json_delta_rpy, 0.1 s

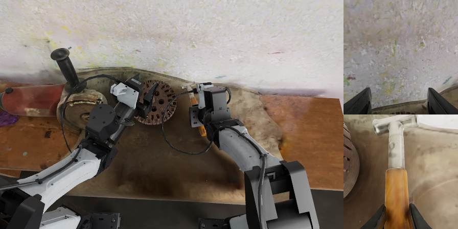R 387 -110 67, 58 28 -76, 27 -95 -14, 22. L 387 51 232, 90 -44 -3, -44 -90 -6, 55. Camera 40 -41 822, 39 2 -92, 5 -100 0

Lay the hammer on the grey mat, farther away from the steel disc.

{"right": {"position": {"x": -1.8, "y": -14.5, "z": 1.7}, "rotation": {"roll": 0.2, "pitch": -0.2, "yaw": -0.6}, "grip": 0.00}, "left": {"position": {"x": 0.0, "y": 0.0, "z": 0.4}}}
